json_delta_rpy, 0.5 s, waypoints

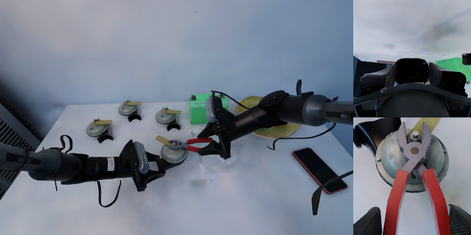R 305 -44 127, 5 72 -69, 100 -8 -1, 49. L 265 93 74, 27 -81 -52, 94 35 -7, 53. Camera 12 24 548, 70 1 -72, -2 -100 -4

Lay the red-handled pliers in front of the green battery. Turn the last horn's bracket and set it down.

{"right": {"position": {"x": 16.3, "y": 5.3, "z": 31.3}, "rotation": {"roll": -7.1, "pitch": 4.3, "yaw": -12.5}}, "left": {"position": {"x": 1.4, "y": 3.7, "z": -3.3}, "rotation": {"roll": 0.9, "pitch": 0.5, "yaw": 1.2}, "grip": 0.12}}
